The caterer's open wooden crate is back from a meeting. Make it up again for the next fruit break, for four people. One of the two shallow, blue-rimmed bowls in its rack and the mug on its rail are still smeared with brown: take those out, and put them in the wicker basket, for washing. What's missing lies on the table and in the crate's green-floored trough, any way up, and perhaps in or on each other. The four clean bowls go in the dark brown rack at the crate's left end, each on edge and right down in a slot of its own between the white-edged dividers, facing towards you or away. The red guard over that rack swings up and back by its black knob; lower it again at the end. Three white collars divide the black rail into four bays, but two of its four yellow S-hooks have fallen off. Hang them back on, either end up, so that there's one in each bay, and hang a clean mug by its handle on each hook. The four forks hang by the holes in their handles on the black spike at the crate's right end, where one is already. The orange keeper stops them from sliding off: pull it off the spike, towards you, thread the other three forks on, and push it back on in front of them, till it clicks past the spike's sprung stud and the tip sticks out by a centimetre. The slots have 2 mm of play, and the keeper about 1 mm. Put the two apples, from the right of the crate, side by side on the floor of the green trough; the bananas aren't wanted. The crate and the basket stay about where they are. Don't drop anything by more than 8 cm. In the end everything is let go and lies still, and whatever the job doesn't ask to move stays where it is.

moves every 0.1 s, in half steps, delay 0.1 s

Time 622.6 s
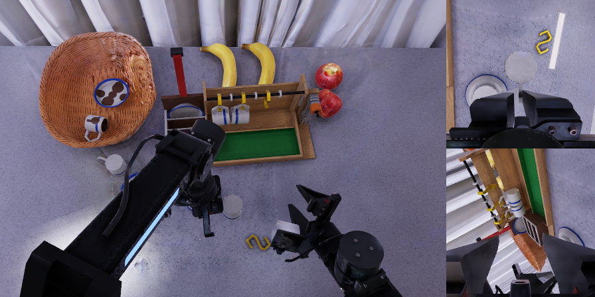C566 R532662296460539583486586452054 L499671298525596486523480405006

R399516480534474481500 L515466535471444510495
R426510502525484488500 L505480510479468506495
R448504520519492493500 L500490496488486503496
R476498520512500499500 L499494490494496500495
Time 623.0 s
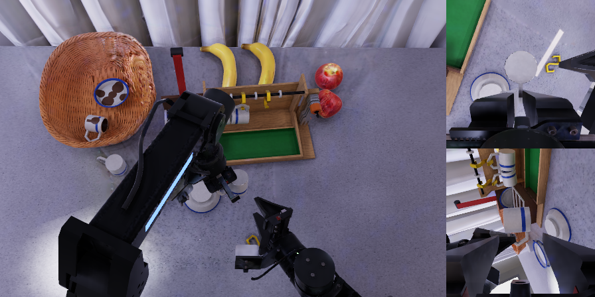C566 R516665295452532582500593464054 L501668302524595481546472416006

R493498508 L500494494
L500494496
L502490498
L500492498
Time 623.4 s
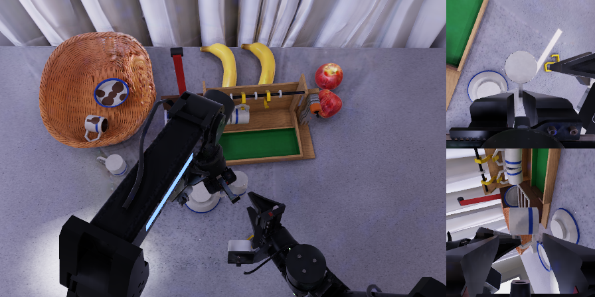C566 R515665296452530583500594466054 L501668302524595480546471416006

L500494498
hold
R502502498
R502502498
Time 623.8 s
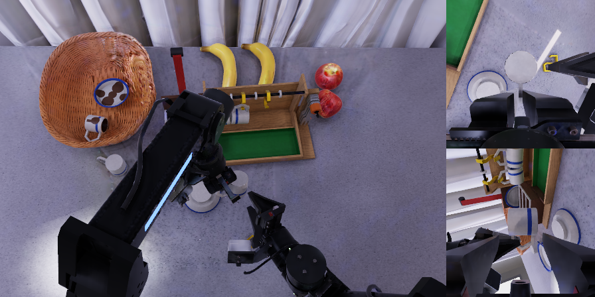C566 R515665297452529583500594466054 L501667302525595480546470416006

hold
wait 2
R491506513
R482512529
R479510533500502502500
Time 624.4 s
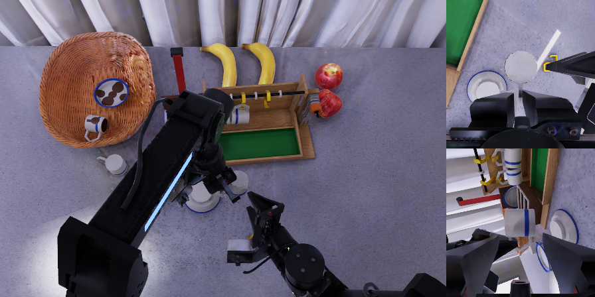C566 R514666299453530583500594466054 L501667302525595480546470416006

R484504527
R486504523
R488504523
R493504515
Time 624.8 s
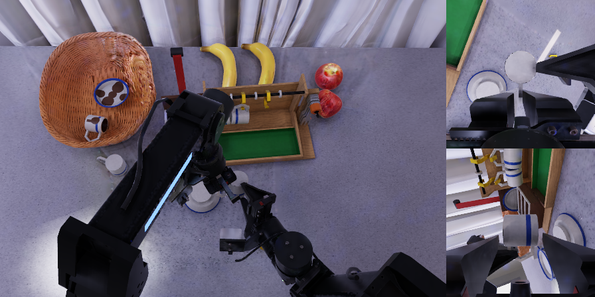C566 R511668303454530584500594466054 L501667302525595480546470416006

R496502506
R496500502500498502460
R496498502500498502460
R498498502500500502460
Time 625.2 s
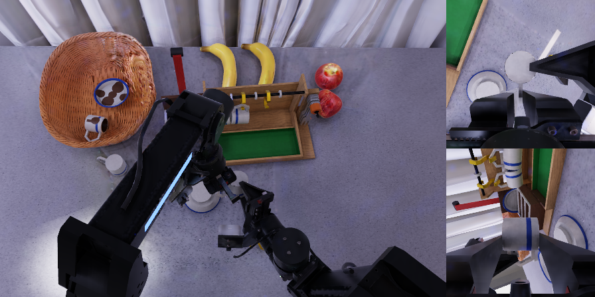C566 R511668304454530584500594466044 L501667302525595480546470416006

R498498502500500502460
R498498502500500502460
hold
L502500500500500500519
L502500500500500500519
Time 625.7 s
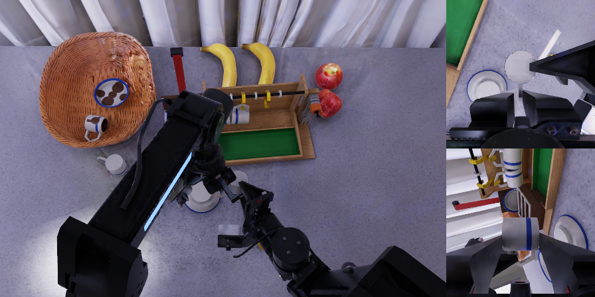C566 R511668304454530583499594466044 L501667302525595480546470417009

L500500500500500500515
hold
hold
hold
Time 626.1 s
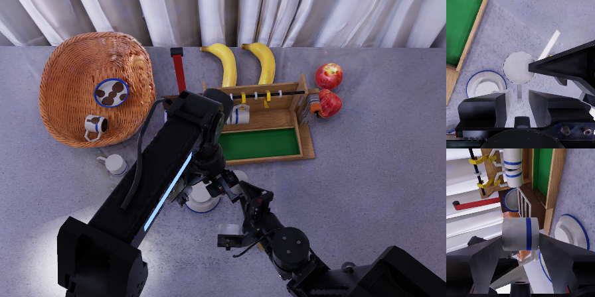C566 R511668304453530583499594466044 L501667302525595480546470417024

hold
L494476506
L487450511
R509502515491510513490 L469436512502502500500
R518506529484522529490 L451442506502502502500
R530512552472538552490 L420464496512506501500
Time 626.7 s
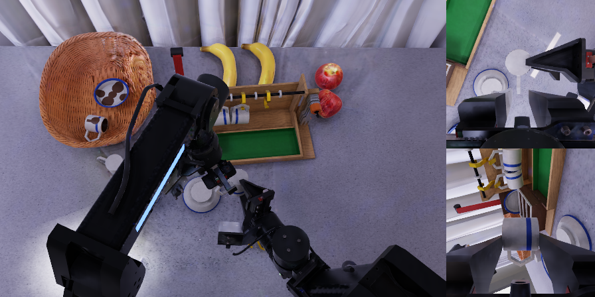C566 R512668307456529585490592462044 L497657304525595481546471416024

R541516565465548569490 L399476488524508498500
R548516576464556583490 L378488491536510499500
R548518576463560587490 L370496494542510501500
R546518576467560590490 L366498494544510505500
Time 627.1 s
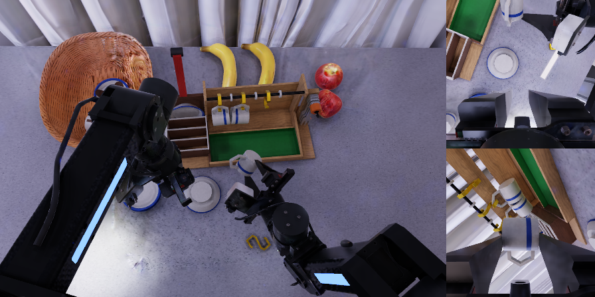C566 R520671320470531590438566457044 L475653299526597496544485411024

R548518576471560592490 L366496494543508509500
R546520576477556589490 L364494494543506515500
R542518577481554585490 L364492494541504517500
R529518566487538559490 L366492494538502523500
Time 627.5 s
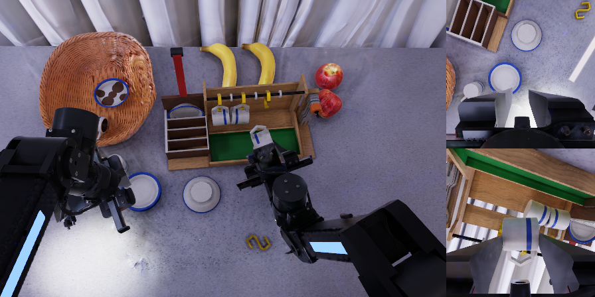C566 R528674335486532594403515481044 L450652296520596519543509410024

R518520558493524536490 L370492494534502525500
R508516531497510514490 L398492498526502522500
R503508510498504504490 L422494500521502520500
L460496503513504513500
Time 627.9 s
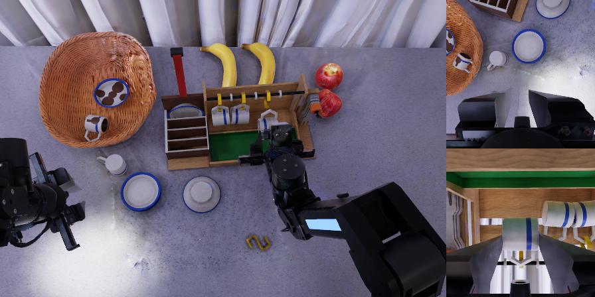C566 R530677342491533594400499491044 L430651293509594534542528414024

L481496507507502509500
L493496510504502504500
L495498508
L495498508
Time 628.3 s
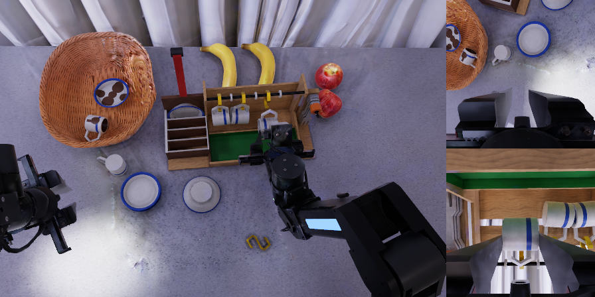C566 R530677342491533594400499491044 L429651293507593536541530414024

L495496508
L496496506
L496498504
L498498504
hold
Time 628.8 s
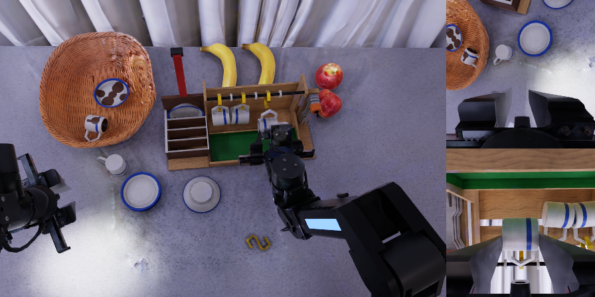C566 R530677342491533594400499491044 L428650294506593536540531414024

hold
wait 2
R499504514
R496508528498500500490
R498512532
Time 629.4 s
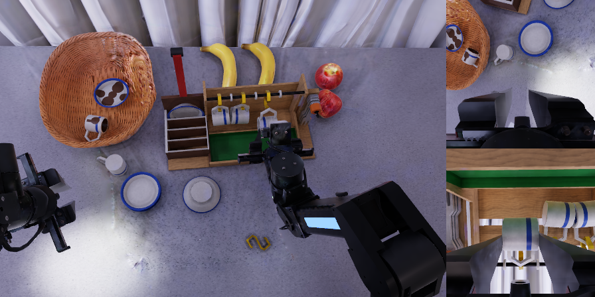C566 R529677345491533594400499491044 L428650294506593537540531414024

R500516530
R498520524
R498520522500498500490
R497520516510498501490
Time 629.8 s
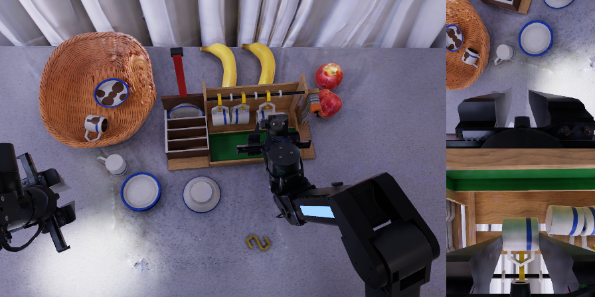C566 R529680350492534594400499492044 L428650294506593537540531414024

R499516516518500501490
R499510514526500504490
R499502514528500504490
R501500508518500501490
